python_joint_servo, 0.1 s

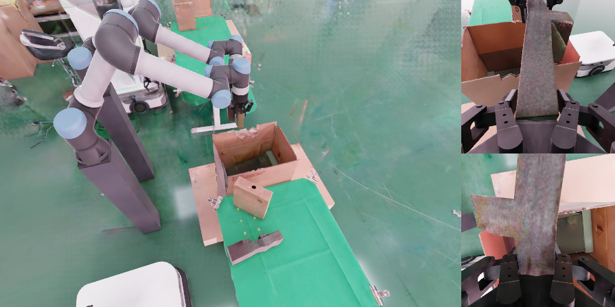R joints -191 -49 79 -120 -90 -91, 730 -253 354, 0 0 -100, 98 -18 0, 35. L joints -198 -28 54 -119 -140 86, 779 -61 348, -20 -73 -65, -97 26 0, 51. Camera 430 -1066 1187, 18 57 -80, 96 -30 0
right.servo_j([-3.327, -0.861, 1.379, -2.090, -1.572, -1.582])
right.gripper.move(0.035)
left.servo_j([-3.452, -0.488, 0.943, -2.080, -2.439, 1.492])
left.gripper.move(0.051)

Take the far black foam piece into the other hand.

right.servo_j([-3.327, -0.860, 1.379, -2.091, -1.573, -1.582])
right.gripper.move(0.000)
left.servo_j([-3.452, -0.488, 0.942, -2.078, -2.439, 1.492])
left.gripper.move(0.010)
